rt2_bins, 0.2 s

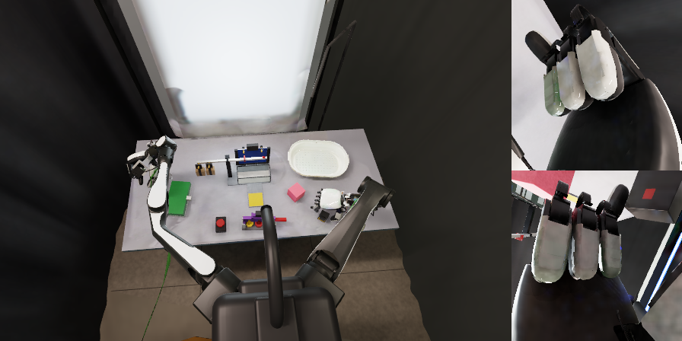R 285 -310 45, -41 28 -87, -55 -84 -2, 60, tips 32 113 74, 35 30 82, 25 72 2, 41 69 -11, 56 66 -23. L 421 499 165, -44 -8 -90, 39 88 -27, 35, tips 28 -104 74, 31 -47 81, 11 -76 7, 25 -76 -5, 40 -76 -18. Camera -139 41 1219, 50 -3 -87, -5 -100 1

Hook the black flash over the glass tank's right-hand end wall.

0 128 128 128 128 129 128 197 129 118 127 129 136 126 128 128 128 128 128 128 128 128 128 128 128 128 128 128 128 145 128 128 128 128 128 128 128 128 128 128 128 128 128 128 128
